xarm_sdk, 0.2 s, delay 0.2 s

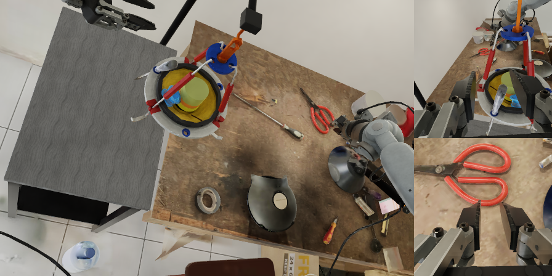R 659 -590 80, 47 -25 -85, -56 -83 -7, 23. L 518 140 411, 25 -92 -29, -97 -25 -1, 36. Camera 82 235 926, 40 -37 -84, 11 -89 44
right.set_servo_cartesian([659.5, -589.8, 79.8, -175.5, -31.9, -36.2])
right.set_gripper_position(192)
left.set_servo_cartesian([517.8, 139.6, 411.3, -177.5, -73.1, -77.7])
left.set_gripper_position(302)

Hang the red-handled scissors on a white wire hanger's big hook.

right.set_servo_cartesian([666.6, -607.5, 70.1, -177.9, -31.0, -39.5])
right.set_gripper_position(200)
left.set_servo_cartesian([517.9, 139.7, 411.1, -177.6, -73.1, -77.7])
left.set_gripper_position(308)
